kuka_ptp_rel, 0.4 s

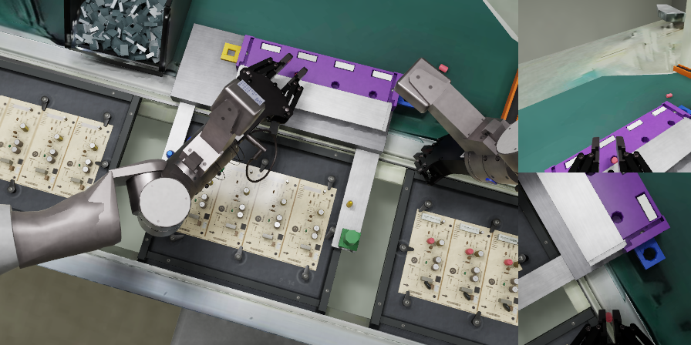R joints 69 50 -90 -106 64 58 7, 401 -110 23, 16 30 -94, 87 -50 -1, 7. L joints -20 54 69 -114 -36 -4 35, 451 101 88, 89 -43 -17, -45 -88 -14, 19. Camera 141 45 854, 20 8 -98, 27 -96 -2

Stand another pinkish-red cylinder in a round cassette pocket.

R: PTP_REL {A1 10.29, A2 -5.91, A3 -4.12, A4 3.45, A5 2.91, A6 1.44, A7 4.99}
R: GRIP(0.0)
L: PTP_REL {A1 -4.56, A2 8.75, A3 0.95, A4 -0.60, A5 4.18, A6 1.46, A7 -13.26}
L: GRIP(20.2)
